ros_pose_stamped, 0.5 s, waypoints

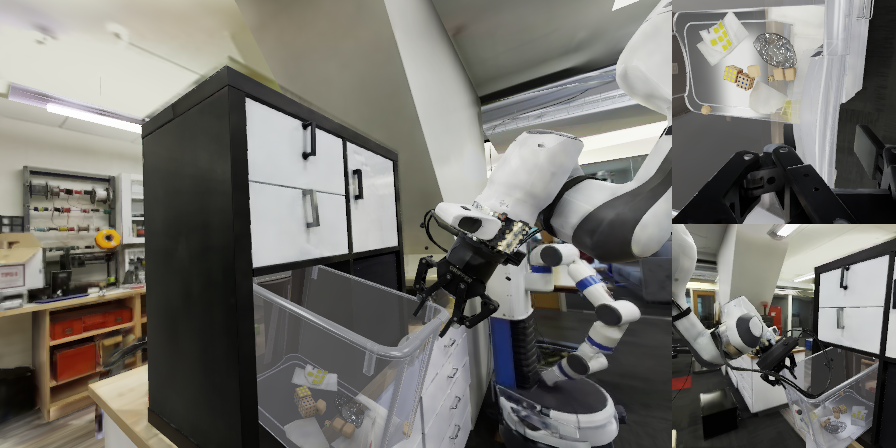R 523 20 241, 57 -1 -82, -82 6 -57, 48. Camera 370 518 398, 57 -82 5, -82 -57 -6
pose: {position: {x: 0.5227, y: 0.0204, z: 0.2414}, orientation: {x: -0.655, y: 0.695, z: -0.210, w: 0.212}}
gripper: {position: 0.0480}

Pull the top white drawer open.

pose: {position: {x: 0.5312, y: 0.0367, z: 0.3963}, orientation: {x: -0.435, y: 0.780, z: -0.171, w: 0.416}}
gripper: {position: 0.0484}
